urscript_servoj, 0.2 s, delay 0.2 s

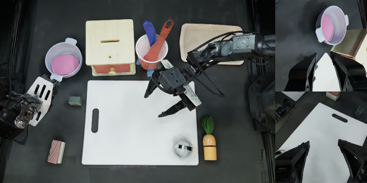R joints -13 -3 41 78 38 -107, -38 -56 138, -47 66 -59, 82 58 -1, 57. L joints -32 -9 49 -141 -75 -22, 20 239 96, 66 -9 -74, 63 -47 62, 27. Camera -192 -12 826, 27 1 -96, 1 -100 0
servoj([-0.2339, -0.0586, 0.7182, 1.3604, 0.6622, -1.8746]) # right
rq_move(18) # right
servoj([-0.5547, -0.1527, 0.8563, -2.4565, -1.3069, -0.3787]) # left
rq_move(144) # left

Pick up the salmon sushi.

rq_move(19) # right
servoj([-0.7302, -0.0350, 0.7431, -2.5458, -1.3815, -0.1662]) # left
rq_move(98) # left
